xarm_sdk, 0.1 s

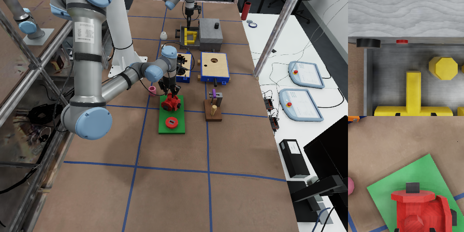R 355 -381 130, 1 0 -100, 92 -39 1, 42. L 456 491 85, 0 0 -100, 2 -100 0, 42. Camera 421 -1147 986, -3 58 -82, 100 6 1
right.set_servo_cartesian([354.6, -380.5, 129.6, 179.6, -0.3, 66.8])
right.set_gripper_position(410)
left.set_servo_cartesian([456.2, 491.2, 84.6, 179.9, 0.0, 1.3])
left.set_gripper_position(407)

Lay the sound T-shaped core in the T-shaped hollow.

right.set_servo_cartesian([354.6, -380.6, 129.6, 179.6, -0.3, 66.8])
right.set_gripper_position(409)
left.set_servo_cartesian([462.1, 491.2, 62.2, 179.9, 0.5, 1.3])
left.set_gripper_position(404)
